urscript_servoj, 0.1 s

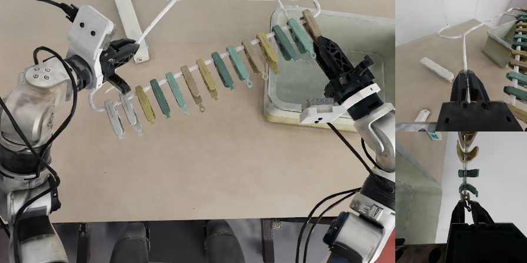R joints -50 -43 -19 39 -57 -59 17, 431 -186 222, 84 54 -3, -4 13 99, 12. L joints -67 42 -8 5 -35 74 -28, 418 119 191, 70 -52 -50, -58 -81 3, 6. Camera 151 12 701, 24 -2 -97, 7 -100 4
servoj([-0.8732, -0.7430, -0.3295, 0.6771, -0.9957, -1.0281, 0.3044]) # right
rq_move(216) # right
servoj([-1.1652, 0.7365, -0.1379, 0.0874, -0.6145, 1.2958, -0.4907]) # left
rq_move(237) # left

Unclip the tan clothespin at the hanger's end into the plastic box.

servoj([-0.8255, -0.7482, -0.3543, 0.6253, -0.9509, -1.0323, 0.3413]) # right
rq_move(238) # right
rq_move(255) # left
